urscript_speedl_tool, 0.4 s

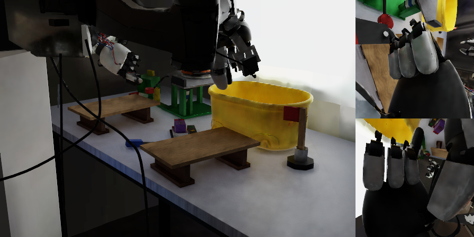R 115 226 999, -32 94 14, -38 1 -92, 40, tips 33 106 75, 35 42 81, 22 77 10, 38 76 -3, 52 74 -17. L -155 309 1458, 25 88 41, 67 15 -73, 54, tips 31 -108 76, 32 -28 79, 21 -71 12, 36 -70 -1, 51 -70 -13. Camera 438, 0 30 95, 100 0 0

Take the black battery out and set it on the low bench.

speedl(in_tool([0.000, 0.000, 0.000, 0.00, 0.00, 0.00]), a=5) # right
rq_move(133) # right
set_thumb([0.000, 0.000, 0.000]) # right
set_index([0.000, 0.000, 0.000]) # right
set_middle([0.000, 0.000, 0.000]) # right
set_ring([0.000, 0.000, 0.000]) # right
set_little([0.000, 0.000, 0.000]) # right
speedl(in_tool([-0.063, 0.072, -0.017, -0.05, 0.04, 0.10]), a=5) # left
rq_move(227) # left
set_thumb([0.000, 0.000, 0.000]) # left
set_index([0.000, 0.000, 0.000]) # left
set_middle([0.000, 0.000, 0.000]) # left
set_ring([0.000, 0.000, 0.000]) # left
set_little([0.000, 0.000, 0.000]) # left
